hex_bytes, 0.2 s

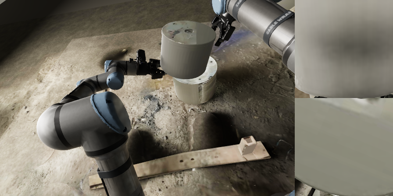R 185 528 717, -49 87 -5, -9 1 100, 88. L -45 630 695, 93 34 9, 10 -1 -100, 56. Camera 848, -19 76 62, 97 24 0

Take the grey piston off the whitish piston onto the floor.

80880F8008008008000008068028008008008005D8
